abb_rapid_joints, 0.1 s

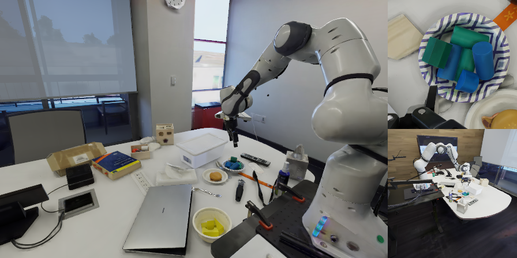R joints -33 42 15 -102 -33 136 -55, 586 -243 188, -12 -19 -97, -85 53 0, 88. Camera -87 580 657, 74 -57 -35, -60 -80 3
MoveAbsJ [-32.9,42.0,14.7,-102.0,-32.7,136.1,-55.2], vmax, fine, tool0;
g_MoveTo 87.9;

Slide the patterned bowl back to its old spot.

MoveAbsJ [-33.3,45.0,15.8,-100.3,-31.4,138.2,-55.9], vmax, fine, tool0;
g_MoveTo 88.0;
